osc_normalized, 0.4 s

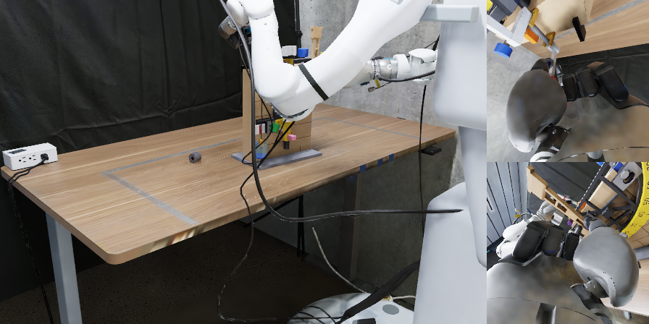R 374 24 285, 97 -17 20, -13 -97 -21, 9, tips -74 -154 220, -74 -170 221, -38 -138 130, -17 -140 127, 0 -149 119. L 567 67 348, 0 -59 -81, 100 1 -1, 5, tips -49 163 214, -51 177 216, -22 149 125, -2 151 121, 15 158 110. Camera -520 1135 496, 69 -64 -32, -68 -73 0

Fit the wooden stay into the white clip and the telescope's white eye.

[0.031, 0.186, 0.022, -0.066, -0.077, 0.047, 1.00, 0.000, 0.000, 0.000, 0.000, 0.000, 0.000, 0.000, 0.000, 0.000, 0.000, 0.000, 0.000, 0.000, 0.000, 0.000, 0.000, 0.000, 0.000, 0.000, 0.000, 0.000, 1.00, 0.000, 0.000, 0.000, 0.000, 0.000, 0.000, 0.000, 0.000, 0.000, 0.000, 0.000, 0.000, 0.000, 0.000, 0.000]
